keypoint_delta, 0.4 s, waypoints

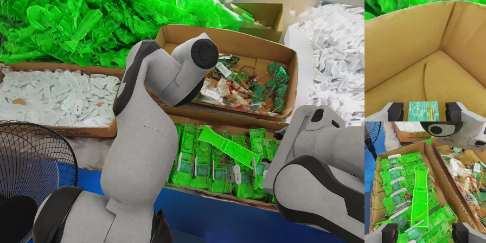R 204 639 290, -40 82 41, 48 -19 86, 57. L -18 753 631, -24 79 56, 77 -19 60, 43. Camera 859, 0 87 49, 100 0 0

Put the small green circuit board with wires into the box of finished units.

R499500500498501496503499503 L497501500493504493511500507
